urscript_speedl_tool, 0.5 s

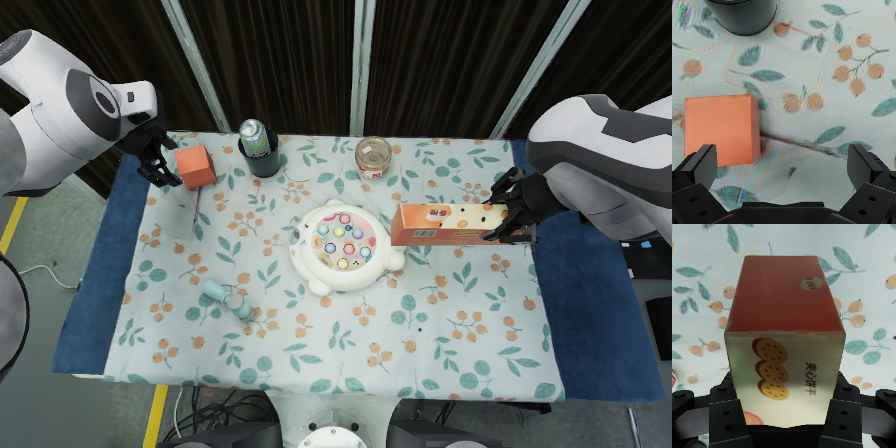R 269 646 292, -42 91 2, -1 2 -100, 43. L -340 676 439, 26 96 8, 27 1 -96, 85. Camera 824, -1 91 41, 100 1 0

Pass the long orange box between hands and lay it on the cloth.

speedl(in_tool([0.132, 0.009, -0.024, 0.00, -0.01, 0.00]), a=5) # right
rq_move(246) # right
speedl(in_tool([-0.067, -0.085, 0.044, 0.03, 0.14, -0.11]), a=5) # left
rq_move(1) # left
